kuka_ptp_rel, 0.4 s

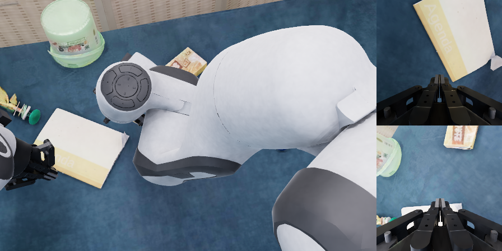R joints 22 21 4 -125 -44 171 68, 566 65 126, 44 12 -89, -61 -68 -40, 1. L joints 11 4 -9 -146 -32 147 -43, 453 236 99, 3 -29 -96, 46 -85 27, 1. Camera 119 3 859, 45 -10 -89, -21 -98 0

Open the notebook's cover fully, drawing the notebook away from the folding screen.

R: PTP_REL {A1 9.54, A2 8.27, A3 -10.75, A4 5.93, A5 -11.62, A6 6.29, A7 9.51}
R: GRIP(0.1)
L: PTP_REL {A1 0.05, A2 4.99, A3 0.10, A4 1.49, A5 -5.03, A6 2.01, A7 -6.47}
L: GRIP(0.4)
